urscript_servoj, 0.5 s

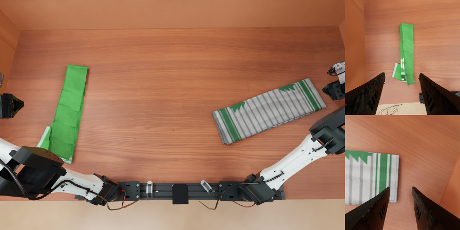R joints -48 144 132 -63 -19 -70, 399 -623 75, 41 3 -91, 37 -92 14, 45. L joints 55 105 119 -90 23 57, 257 513 288, 45 -4 -89, -7 -100 1, 62. Camera 12 12 890, 32 1 -95, 0 -100 -1
servoj([-0.8432, 2.5142, 2.2974, -1.0948, -0.3396, -1.2230]) # right
rq_move(128) # right
servoj([0.9537, 1.8336, 2.0720, -1.5777, 0.4006, 0.9980]) # left
rq_move(81) # left

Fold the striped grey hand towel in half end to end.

servoj([-0.8467, 2.4982, 2.1417, -0.9999, -0.3586, -1.1845]) # right
rq_move(125) # right
